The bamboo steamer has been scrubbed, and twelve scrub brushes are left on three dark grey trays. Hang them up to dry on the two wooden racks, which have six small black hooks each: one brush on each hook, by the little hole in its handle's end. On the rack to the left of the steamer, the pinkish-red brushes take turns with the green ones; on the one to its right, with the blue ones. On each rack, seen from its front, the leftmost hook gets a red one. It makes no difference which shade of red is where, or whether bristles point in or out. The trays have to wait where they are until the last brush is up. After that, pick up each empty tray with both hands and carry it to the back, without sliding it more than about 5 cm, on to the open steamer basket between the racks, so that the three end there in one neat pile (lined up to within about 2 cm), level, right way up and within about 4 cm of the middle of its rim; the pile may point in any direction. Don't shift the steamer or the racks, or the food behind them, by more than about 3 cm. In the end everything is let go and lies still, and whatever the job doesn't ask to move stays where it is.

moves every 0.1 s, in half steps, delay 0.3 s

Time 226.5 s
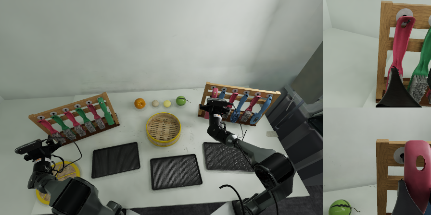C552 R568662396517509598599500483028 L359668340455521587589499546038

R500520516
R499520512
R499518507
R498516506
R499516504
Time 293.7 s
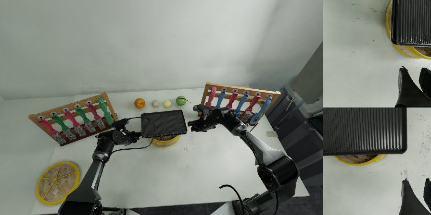C552 R540685359466591523594533509019 L464687347528586544593464511018

R496494502 L496474512512498501500
R496494502 L496474512512498501500
R496494502 L496474512513498500500
R496494502 L496476512512500501500
R498496503 L499482512510500500500
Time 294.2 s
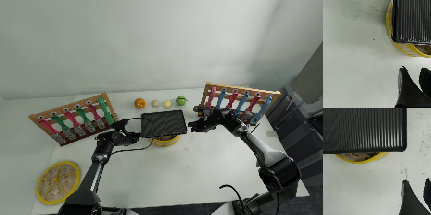C552 R540685358466591523594533509019 L464686347527586544593464512018

R498496503 L500488510507500501500
L499492507
L499494504
hold
hold
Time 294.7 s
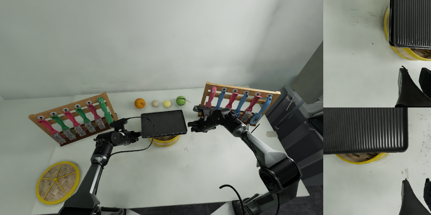C552 R540684358466591524594533509019 L463684348527584548593464511018

hold
hold
hold
hold
hold
